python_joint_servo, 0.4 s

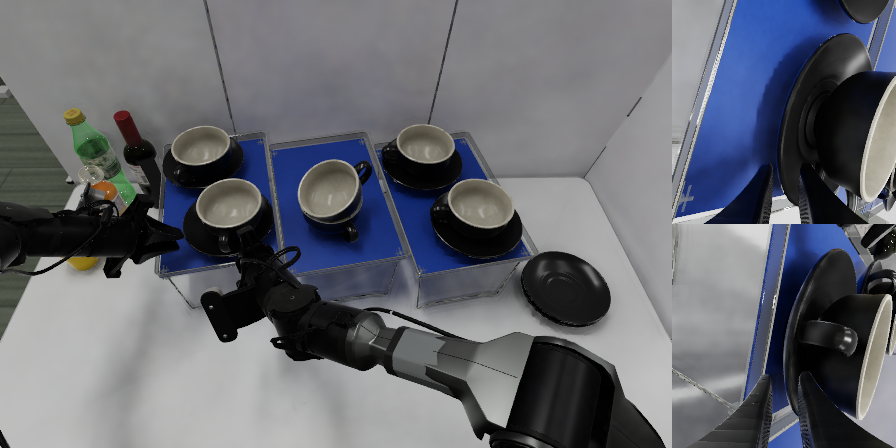R joints 62 121 -88 -74 27 -3, 364 145 175, 72 44 -54, 46 28 84, 14. L joints 19 99 -65 -59 59 15, 398 272 182, 44 -62 -66, 39 -53 75, 15. Camera 1 8 732, 61 0 -79, 0 -100 0
right.servo_j([1.078, 2.119, -1.542, -1.293, 0.466, -0.049])
right.gripper.move(0.014)
left.servo_j([0.330, 1.726, -1.136, -1.027, 1.033, 0.260])
left.gripper.move(0.015)

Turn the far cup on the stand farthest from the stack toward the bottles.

right.servo_j([1.078, 2.120, -1.547, -1.299, 0.459, -0.044])
left.gripper.move(0.014)
